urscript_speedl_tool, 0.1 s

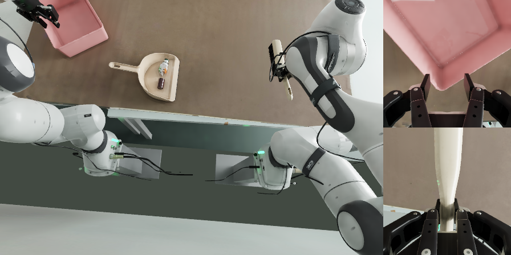R 361 747 395, -4 100 -2, 100 4 6, 21. L -579 757 640, 7 100 2, 100 -7 -5, 54. Camera 926, 1 97 26, 100 -1 0

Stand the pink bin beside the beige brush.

speedl(in_tool([-0.007, 0.137, -0.011, -0.01, 0.01, -0.06]), a=5) # right
rq_move(254) # right
speedl(in_tool([0.058, -0.087, -0.013, -0.04, 0.05, -0.51]), a=5) # left
rq_move(97) # left
